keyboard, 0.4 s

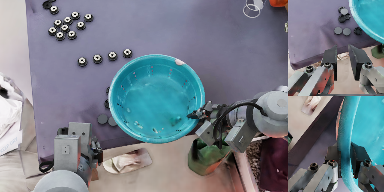R 134 920 372, -50 81 31, -67 -59 46, 14. L -132 820 277, 3 77 64, 100 0 -5, 19. Camera 1025, 0 90 43, 100 0 0

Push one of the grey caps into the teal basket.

R> a30 s104 k1 q12 x14 L> d1 x1
